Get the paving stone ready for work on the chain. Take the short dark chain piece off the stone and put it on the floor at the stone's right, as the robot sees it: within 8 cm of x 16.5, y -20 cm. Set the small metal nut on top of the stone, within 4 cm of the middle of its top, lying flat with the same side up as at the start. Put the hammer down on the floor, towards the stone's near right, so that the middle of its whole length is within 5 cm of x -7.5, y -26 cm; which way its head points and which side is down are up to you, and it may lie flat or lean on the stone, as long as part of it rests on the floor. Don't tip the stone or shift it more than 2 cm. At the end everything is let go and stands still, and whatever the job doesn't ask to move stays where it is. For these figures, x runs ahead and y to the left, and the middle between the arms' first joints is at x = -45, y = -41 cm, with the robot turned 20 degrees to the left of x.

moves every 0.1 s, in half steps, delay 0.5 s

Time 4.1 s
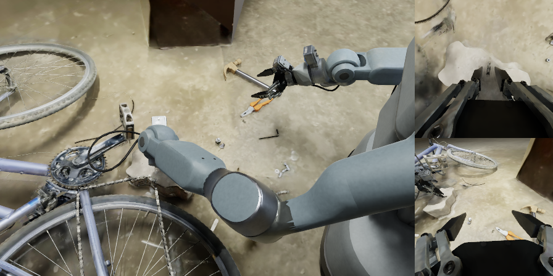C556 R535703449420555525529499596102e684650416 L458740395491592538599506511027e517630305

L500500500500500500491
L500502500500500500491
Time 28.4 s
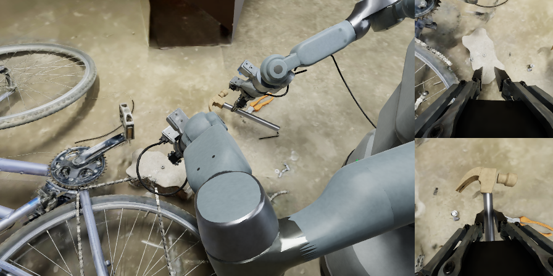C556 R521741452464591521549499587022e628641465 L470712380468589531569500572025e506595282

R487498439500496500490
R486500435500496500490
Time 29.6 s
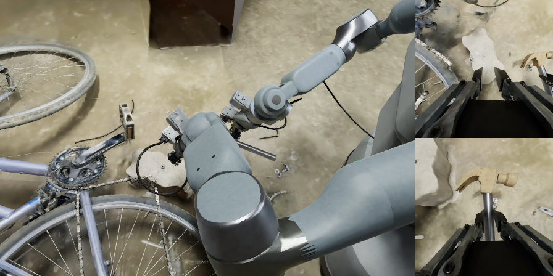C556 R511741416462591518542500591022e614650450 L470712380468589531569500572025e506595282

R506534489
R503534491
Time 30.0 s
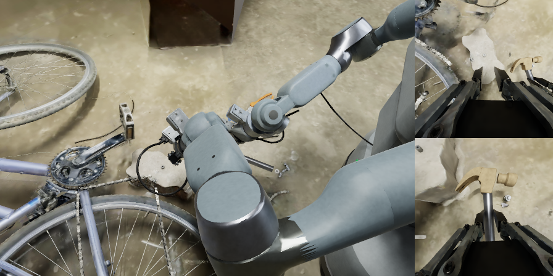C556 R509747408461590518540500592022e610653444 L470712380468589531569500572025e506595282

R506524491
R504520489
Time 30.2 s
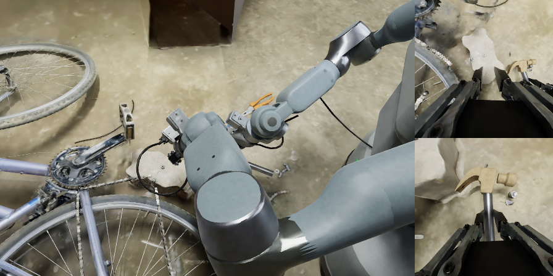C556 R509751407461591518540499592022e609653442 L470712380468589531569500572025e506595282

R504520489
R504520489
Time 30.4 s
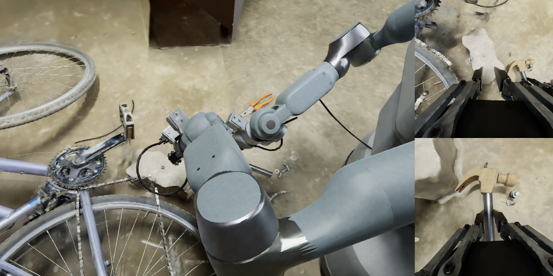C556 R508754407461591518540499592022e609654441 L470712380468589531569500572025e506595282

R506520491
R506516489
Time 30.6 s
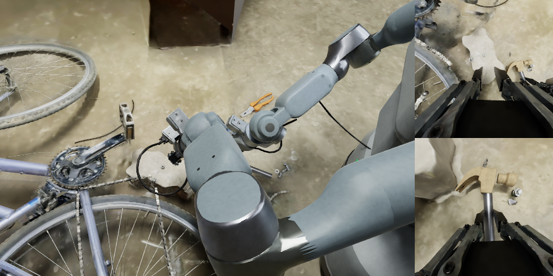C556 R508756407461591518540499592022e608654440 L470712380468589531569500572025e506595282

R504510489498496498523
R504506489498496498523e494496503
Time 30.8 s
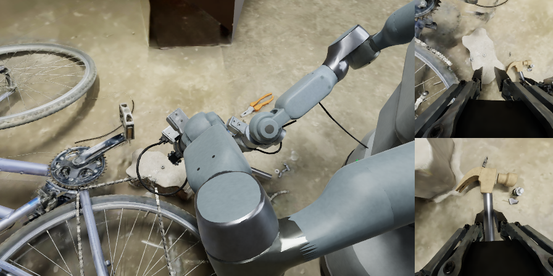C556 R508758407461591518540499592022e608654439 L470712380468589531569500572025e506595282

R504504491500498500520
R509506494500498498506
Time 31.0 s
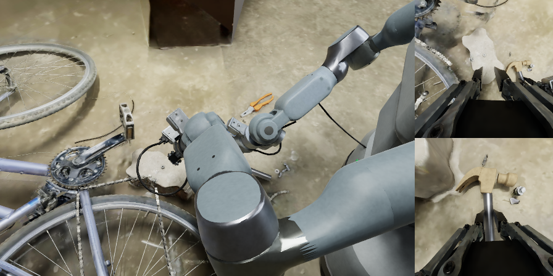C556 R508759407462591518540499592022e608655439 L470712380468589531569500572025e506595282

R511508492
R507506495
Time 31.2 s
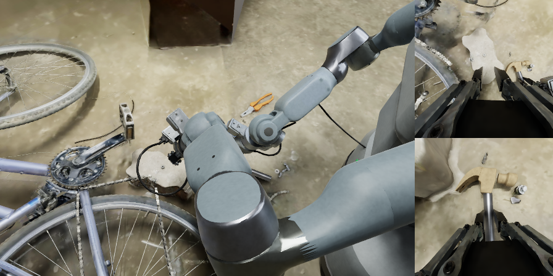C556 R509760407462591518540499592022e607655439 L470712380468589531569500572025e506595282

R506504497
R506504497
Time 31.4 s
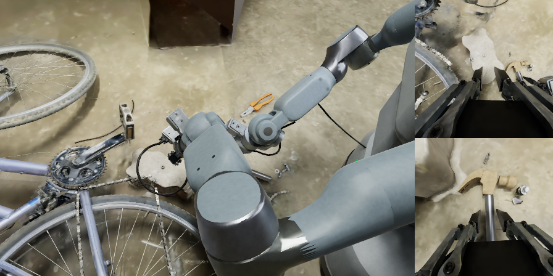C556 R508760406461591517540500592038e607654439 L470712380468589531569500572025e506595282

R502504498
hold
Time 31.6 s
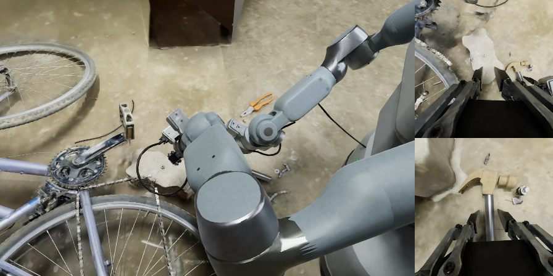C556 R508760406461591517539500592043e607654439 L470712380468589531569500572025e506595282

hold
hold
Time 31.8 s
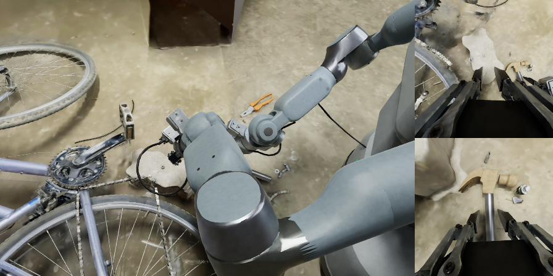C556 R508760406462591516539500592043e607654439 L470712380468589531569500572025e506595282

hold
R504482497
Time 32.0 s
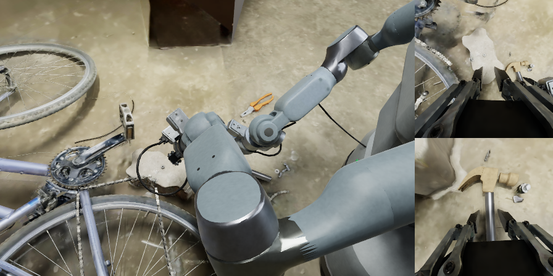C556 R509760406462591516539500592043e607654439 L470712380468589531569500572025e506595282

R510464498
R518448497503494504500
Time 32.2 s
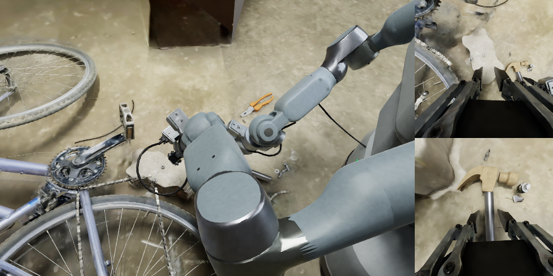C556 R509761406462591516539500592043e607654439 L470712380468589531569500572025e506595282

R524442496503488506500
R533448494501476508500
R537454493502470510500
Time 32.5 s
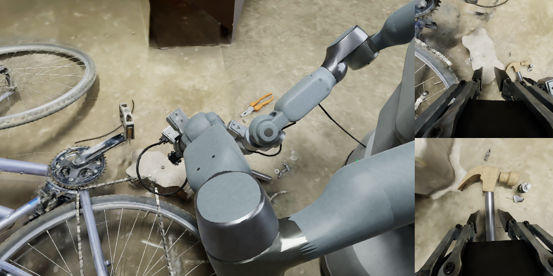C556 R509760406462591516539500592043e607654439 L470712380468589531569500572025e506595282

R544460496502468512500
R543460492502466512500
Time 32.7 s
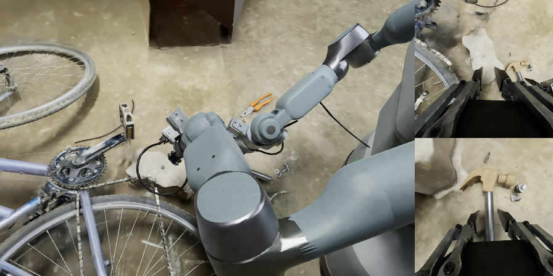C556 R510756406462591516538499592043e609654441 L470712380468589531569500572025e506595282

R544466496502468510500
R540470499500472510500
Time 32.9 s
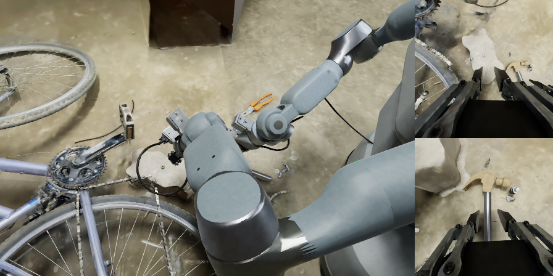C556 R512752406460590516535499593043e611653444 L470712380468589531569500572025e506595282

R524482498499484506500
R510492500
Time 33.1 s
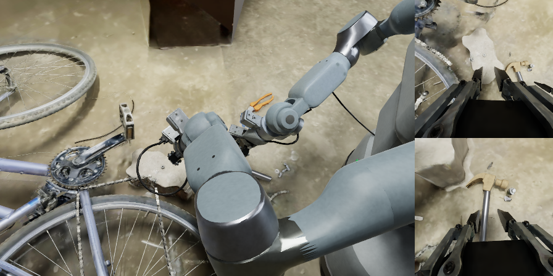C556 R516748406455589513526499597043e615650450 L470712380468589531569500572025e506595282

R497494496
R496496501
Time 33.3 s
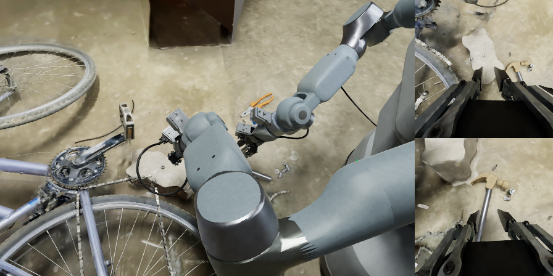C556 R521744405449586506512499599043e621646458 L470712380468589531569500572025e506595282

hold
hold
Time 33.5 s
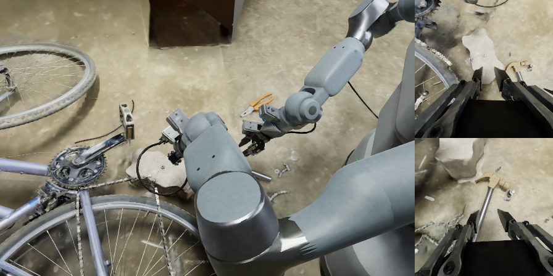C556 R524741405446584502503500600043e624643462 L470712380468589531569500572025e506595282

hold
hold
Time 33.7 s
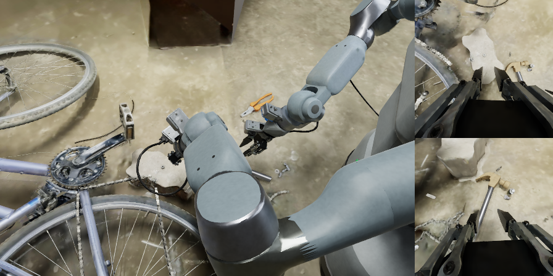C556 R525741405446584501502500600043e625642463 L470712380468589531569500572025e506595282

hold
hold
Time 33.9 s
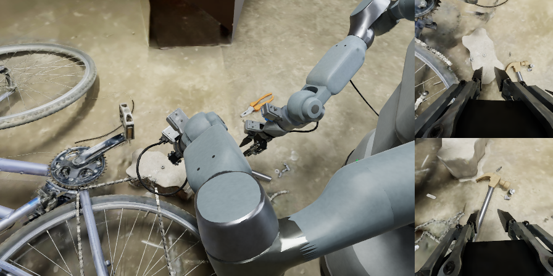C556 R525741405446584501502500600043e625642463 L470712380468589531569500572025e506595282

hold
hold
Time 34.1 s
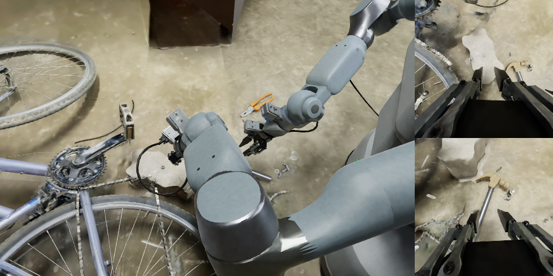C556 R525741405446584501502500600043e625642463 L470712380468589531569500572025e506595282

hold
hold
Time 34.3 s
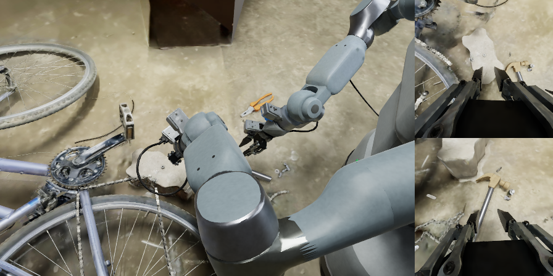C556 R525741405446584501502500600043e625642463 L470712380468589531569500572025e506595282

hold
hold
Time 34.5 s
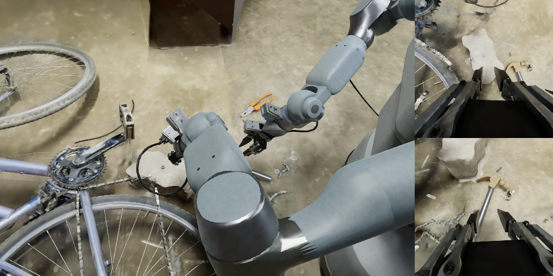C556 R525741405446584501502500600043e625642463 L470712380468589531569500572025e506595282

hold
hold
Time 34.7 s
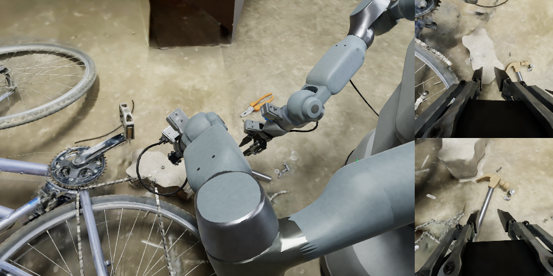C556 R525741405446584501502500600043e625642463 L470712380468589531569500572025e506595282

done
